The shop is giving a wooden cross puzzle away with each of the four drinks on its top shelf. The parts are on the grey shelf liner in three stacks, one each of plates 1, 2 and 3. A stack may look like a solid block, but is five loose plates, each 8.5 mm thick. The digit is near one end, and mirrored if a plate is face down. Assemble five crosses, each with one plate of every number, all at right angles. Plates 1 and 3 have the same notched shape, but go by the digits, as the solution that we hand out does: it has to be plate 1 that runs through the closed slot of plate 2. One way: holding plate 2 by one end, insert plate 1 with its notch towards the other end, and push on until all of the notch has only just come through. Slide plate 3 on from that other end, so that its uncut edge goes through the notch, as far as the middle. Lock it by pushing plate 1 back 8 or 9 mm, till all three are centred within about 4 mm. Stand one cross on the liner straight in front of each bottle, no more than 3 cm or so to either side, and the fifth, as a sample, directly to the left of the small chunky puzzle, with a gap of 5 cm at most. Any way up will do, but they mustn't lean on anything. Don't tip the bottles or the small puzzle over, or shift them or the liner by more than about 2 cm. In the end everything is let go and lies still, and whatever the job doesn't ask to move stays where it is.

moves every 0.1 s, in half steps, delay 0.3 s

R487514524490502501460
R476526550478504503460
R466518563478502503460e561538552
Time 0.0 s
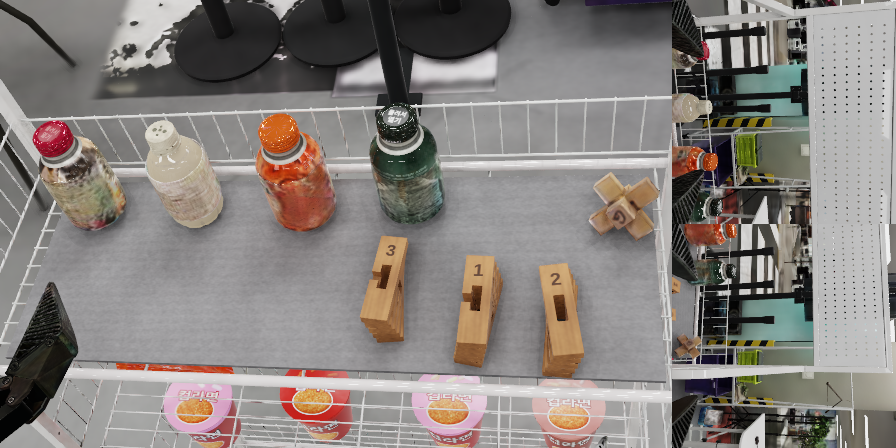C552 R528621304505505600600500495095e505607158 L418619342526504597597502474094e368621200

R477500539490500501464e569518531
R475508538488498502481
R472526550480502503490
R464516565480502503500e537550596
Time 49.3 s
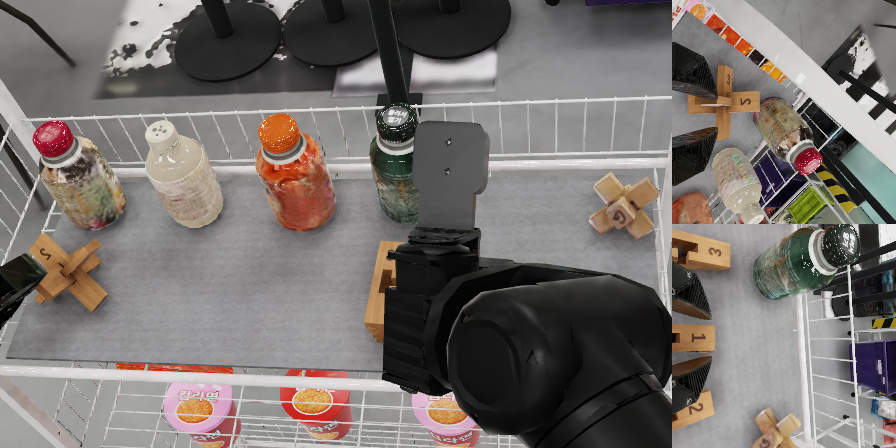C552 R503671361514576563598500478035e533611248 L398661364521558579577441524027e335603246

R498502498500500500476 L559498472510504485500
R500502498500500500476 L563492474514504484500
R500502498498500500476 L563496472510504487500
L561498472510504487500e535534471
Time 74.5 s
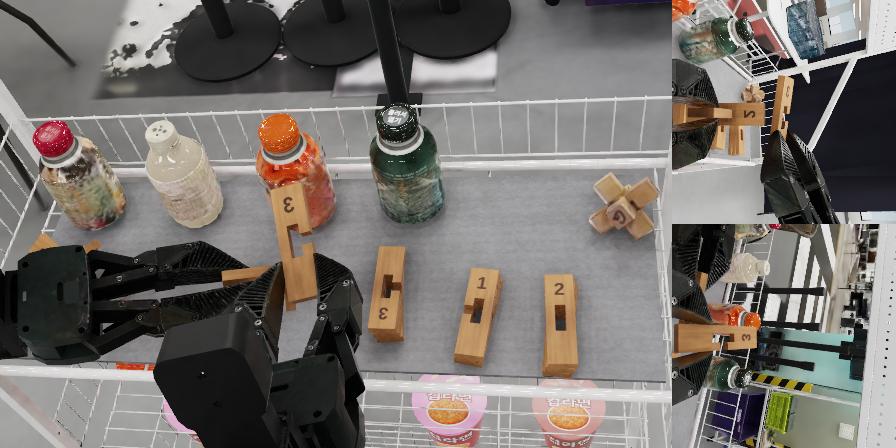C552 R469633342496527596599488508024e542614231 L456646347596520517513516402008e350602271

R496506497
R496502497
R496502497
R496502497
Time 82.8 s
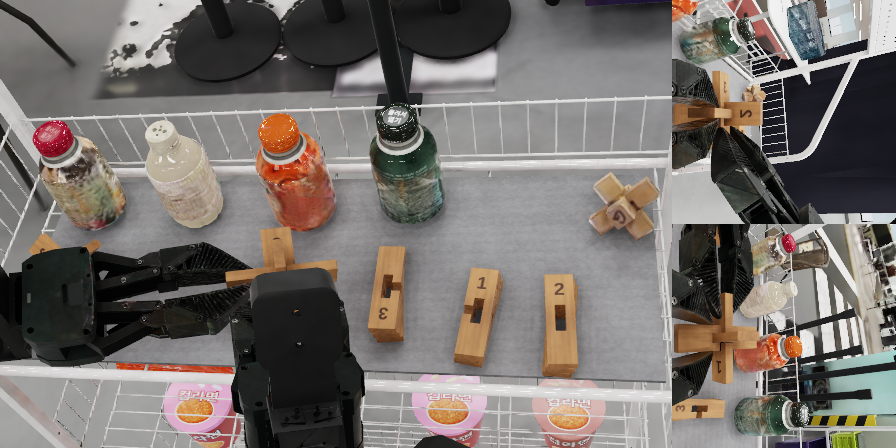C552 R463648344479543588597520513024e540616230 L456647348596520517514516402008e351602271

R500500500502500502518
R500500500502500502518
R500500500500500500516
R504496503500502500508
R505492505
R503494504
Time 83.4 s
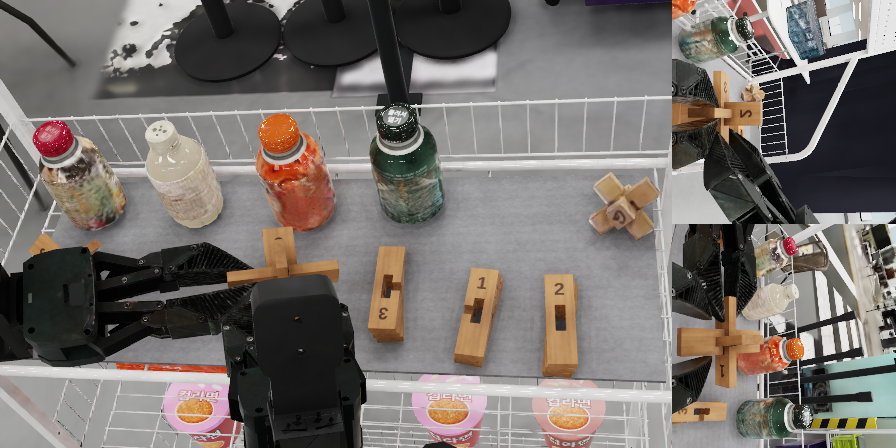C552 R462649344478543587597521514036e540616230 L456646347596520517514516402008e351602271

R502496502
hold
R503492492500500500493
R508486481500500500493
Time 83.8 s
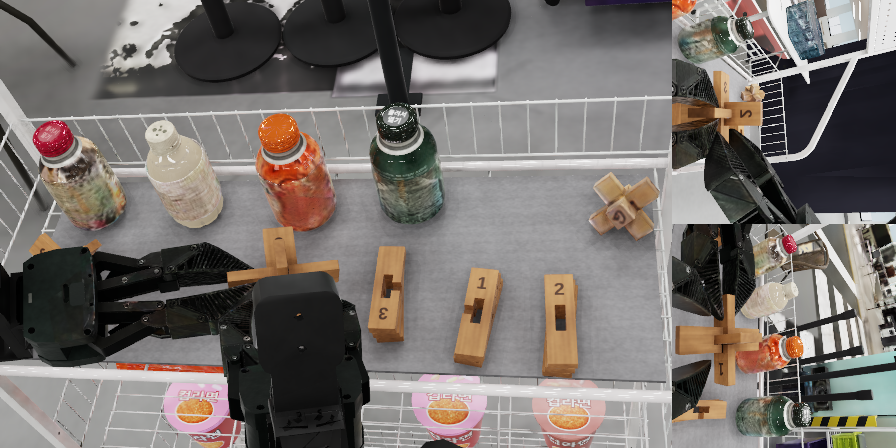C552 R462648344478543588597521514041e540616230 L456646347596520517514516402008e351602271

R509484477500500500495
R507486477
R512492482498502498500 L489504508490488499493
R517498488496504497500 L476508515480476499493
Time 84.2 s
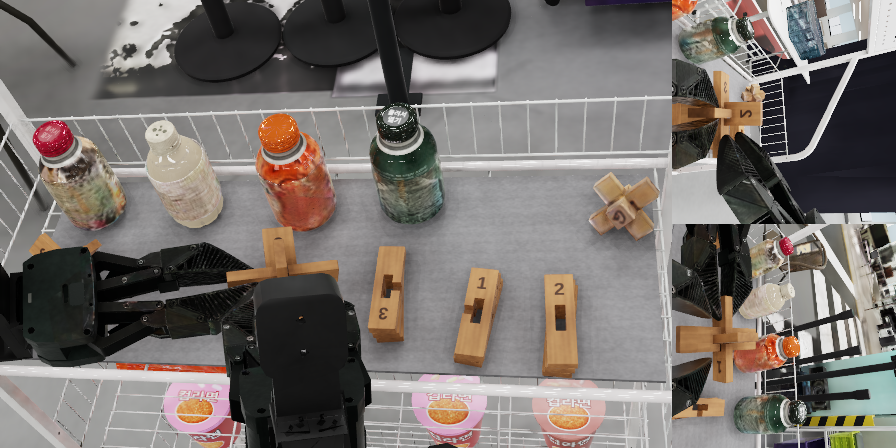C552 R463646342478543588597521514036e542615229 L456646347596520517514516402008e351602270

R524502497492506497500 L472508514475472497493
R527506505492506497500 L475504511475474495493
R534508516491508495500 L477504511475474495493
R539516519487510494500 L476506513475474497493
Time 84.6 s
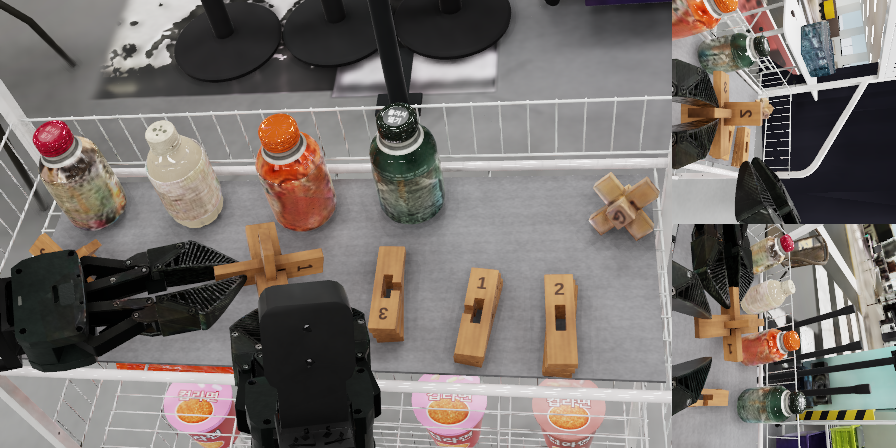C552 R466644339481545587597520511036e544614227 L452648351594522527526507404008e347601268

R541516523487510494500 L476506513475474497493
R540514525489510495500 L476504515475472495493
R540516525489510495500 L476504513475472495493
R539518523489510493500 L476506513475474495493
